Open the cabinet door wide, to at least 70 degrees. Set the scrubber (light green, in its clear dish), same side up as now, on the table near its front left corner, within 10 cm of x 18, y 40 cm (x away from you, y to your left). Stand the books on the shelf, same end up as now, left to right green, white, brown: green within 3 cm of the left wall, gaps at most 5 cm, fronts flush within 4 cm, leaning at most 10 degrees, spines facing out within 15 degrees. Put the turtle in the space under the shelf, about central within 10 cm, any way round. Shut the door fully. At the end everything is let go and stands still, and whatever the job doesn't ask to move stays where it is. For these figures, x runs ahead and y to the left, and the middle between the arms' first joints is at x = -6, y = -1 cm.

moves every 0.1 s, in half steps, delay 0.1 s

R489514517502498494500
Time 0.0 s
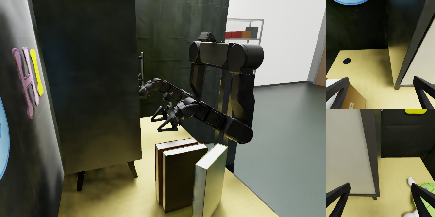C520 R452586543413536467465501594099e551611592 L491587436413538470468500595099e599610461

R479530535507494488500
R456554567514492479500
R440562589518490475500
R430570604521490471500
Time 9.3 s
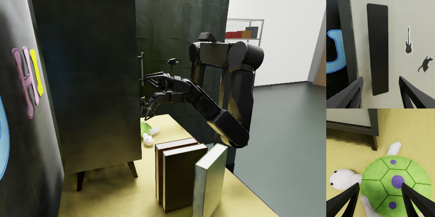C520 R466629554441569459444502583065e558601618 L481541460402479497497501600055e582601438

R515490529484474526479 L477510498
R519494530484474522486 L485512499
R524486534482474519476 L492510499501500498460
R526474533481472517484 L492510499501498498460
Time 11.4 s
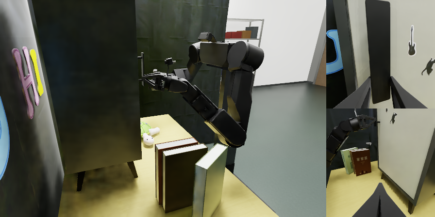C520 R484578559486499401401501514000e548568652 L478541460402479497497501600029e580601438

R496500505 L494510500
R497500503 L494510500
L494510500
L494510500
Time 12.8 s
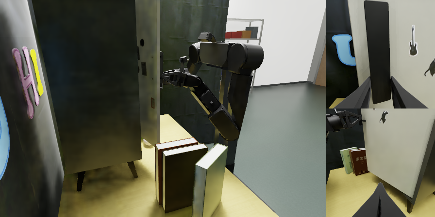C520 R483577560486500401401501514000e548568652 L498541473410477463461503592029e585612470

L527512531506492496490e507502522
L512510515501496496522
L504508506501500498522
L502508501501500498520
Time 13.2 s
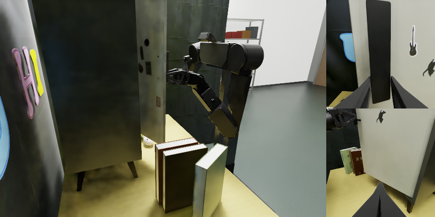C520 R483577560486499401401501514000e548568652 L503541478412478457456501590038e586612477

L502508501
L502508501
L502508501
L502508501
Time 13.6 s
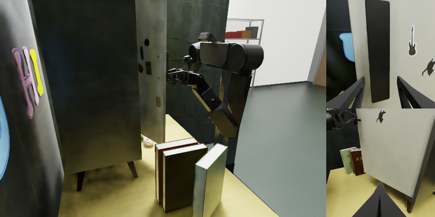C520 R483577560486499401401501514000e548568652 L503541478412479457456501590049e587612478

L500504500
hold
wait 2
L511524500502512494500
L521548501504522489500
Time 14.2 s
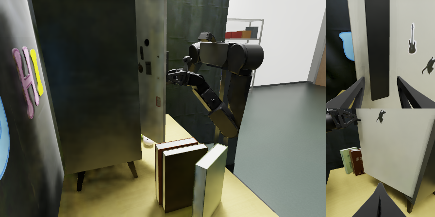C520 R483577560486499401401501514000e548568652 L503543479411480459458500591049e589612475

L539570493502532484496
L552566487505538487500e603468357
L559552460500536489479e605438317
L558538447498538489481
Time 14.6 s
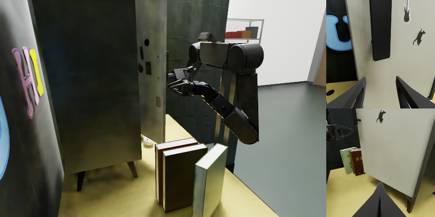C520 R483577560486499401401501514000e548568652 L508559478402493482482499598041e606607454

L554520428494534494473
L547514423493532495483
L514512426491530497484
L485508435491532497494
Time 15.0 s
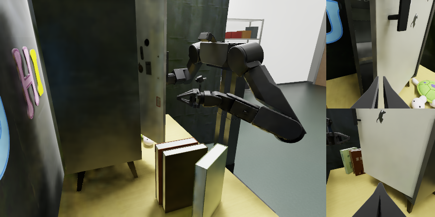C520 R483577560486499401401501514000e548568652 L518566467400500510510497599003e622581418

L444504431491528501500
L417504423490526503500
L412498443492518504500
L417502466493512502500
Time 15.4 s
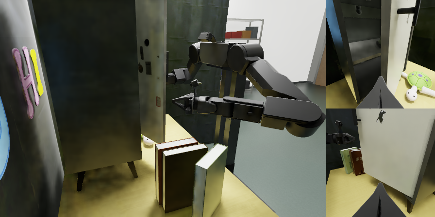C520 R483577560486499401401501514000e548568652 L507568456406502535535500594000e618562402

L431496515501514503500
L437498545504510501500
L462494557503510503500
L483488551502508505500
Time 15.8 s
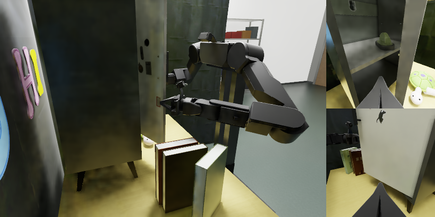C520 R483577560486499401401501514000e548568652 L496569461409502542542500591000e608567403

L508490543501506503500
L523486547501508504500
L544482567502512505500
L562484586503516503500
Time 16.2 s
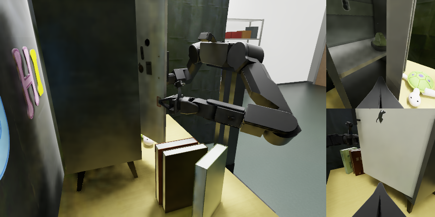C520 R483577560486499401401501514000e548568652 L497570466410503543543502590000e605571405

L572484613506522502500
L572482624506524502500
L560480634508526503500
L550480637508528503500e471576562
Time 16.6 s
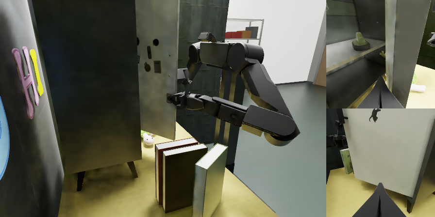C520 R483577560486499401401501514000e548568652 L508571485415504553553502585000e606577410

L528478640508528503500e447584575
L514478637509526503500
L500478634507526505500
L485480629504524506500
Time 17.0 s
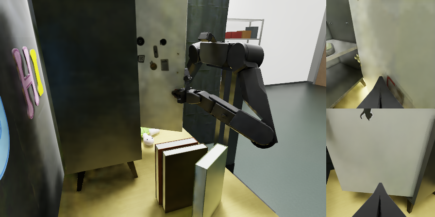C520 R483577560486499401401501514000e548568652 L513571512426504567567500574000e597592423

L470486617502520505500
L463494608501518503500
L462496593501516503500
L462498580499512502500
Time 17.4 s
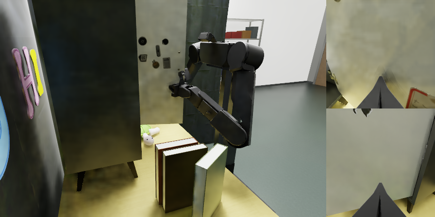C520 R483577560486499401401501514000e548568652 L508569537437500578578499563000e578601440

L471500557497508501500
L478496543499508502500
L494492506497498501522
L504488478498490499522
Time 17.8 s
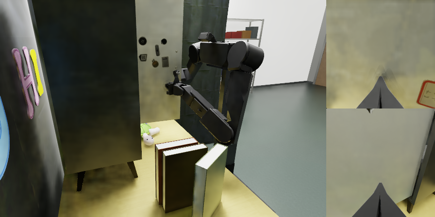C520 R483577560486499401401501514000e548568652 L504570545440502580580500560003e571602446

L519480466499488502539
L528478463499488502525
L523478461500488500531
L519476464501488503520
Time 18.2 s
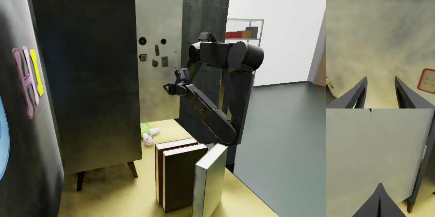C520 R483577560486499401401501514000e548568652 L506570540434506575575500566046e574603446

L513480475501494503511
L509486488
L501486492e506502502
L502486494e506502502
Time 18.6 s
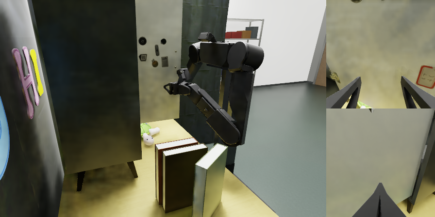C520 R483577560486499401401501514000e548568652 L508569537431507572572501569061e577603445

L502486494
L505488498
L503490499
L501494498
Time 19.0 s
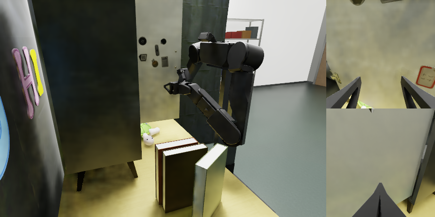C520 R483577560486499401401501514000e548568652 L508568536431506572572501569061e578603445

hold
hold
hold
hold
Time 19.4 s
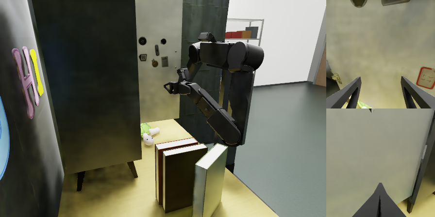C520 R483577560486499401401501514000e548568652 L508567536431505572572500569061e577603445

hold
L486502493498494499500e494498500
L447508470493482495500e469490493
L397510439484466492500e434474482
L353502408478452490500e400456472
L332488384480442491500e385442471
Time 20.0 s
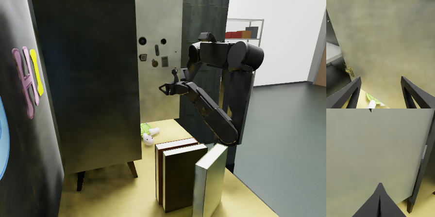C520 R483577560486499401401501514000e548568652 L496569527420514559559499580061e571600443

L340470372486440491500e387432472
L358454370491442490500e394424474
L384442381496448494500e406424478
L414442409501458498500e426436486
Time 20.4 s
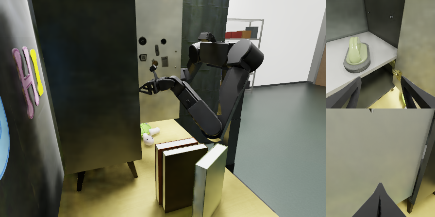C520 R483577560486499401401501514000e548568652 L468563501406526521522501598061e552588437

L448462445500474500500e453458494
L473482480497490501500e478482501
L489496496
L491496497
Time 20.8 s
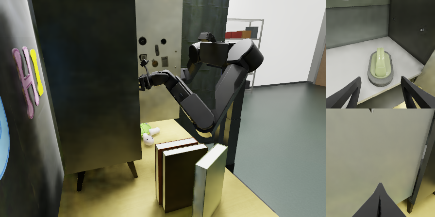C520 R483577560486499401401501514000e548568652 L460557491404527507507500600061e544581435

L490496498
L491496497
L491496497
L494494498
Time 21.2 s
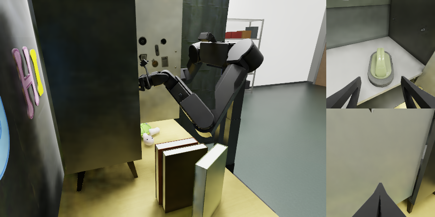C520 R483577560486499401401501514000e548568652 L459558491404527506506500600061e544581435

L496494499
L497496501
hold
hold
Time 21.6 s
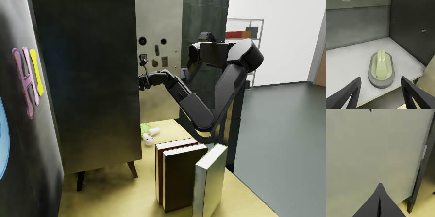C520 R483577560486499401401501514000e548568652 L459557491404527506506500600061e543581436

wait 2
L480508501
L459518502
L435534502
L423540500
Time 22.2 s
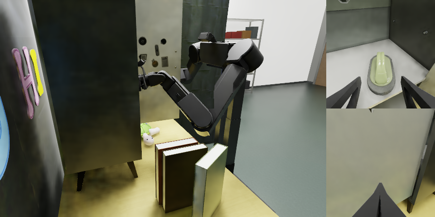C520 R483577560486499401401501514000e548568652 L454558492403525506507501600061e542581437

L422542497
L427542497
L443534494
L457530495
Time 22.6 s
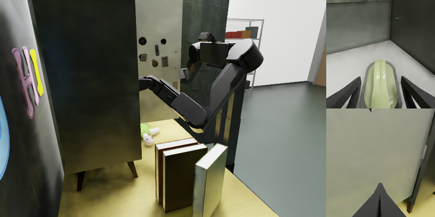C520 R483577560486499401401501514000e548568652 L439564493403525506506501600061e537579441

L467520497
L473518499
L485512499
L496508499
